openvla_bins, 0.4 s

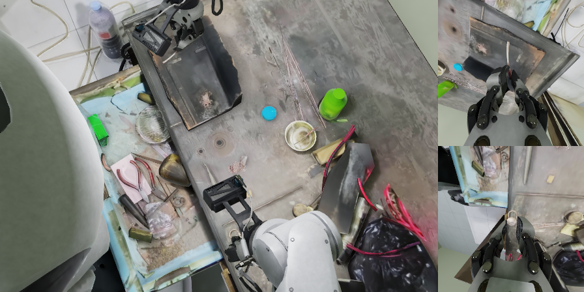R 38 179 838, -29 17 94, 86 -39 33, 20. L -75 -216 943, -8 52 85, -75 -59 29, 3. Camera 941, 0 -30 -95

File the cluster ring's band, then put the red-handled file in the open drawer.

128 128 125 126 129 133 0 127 127 125 126 126 126 0
